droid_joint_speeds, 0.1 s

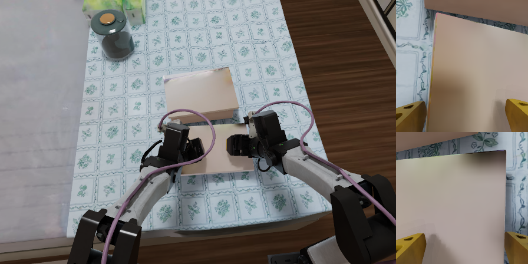R joints 15 94 49 -11 -10 20, 365 -100 57, 49 32 -81, 5 -94 -34, 69. L joints -23 92 49 -11 0 -32, 362 78 70, 55 -22 -80, 6 -95 31, 68. Camera 15 55 874, 45 -2 -89, -10 -99 -2

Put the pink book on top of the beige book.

[0.10, -0.05, 0.04, -0.06, 0.07, 0.07, 0.28, 0.07, -0.08, 0.01, -0.09, 0.08, 0.11, 0.29]
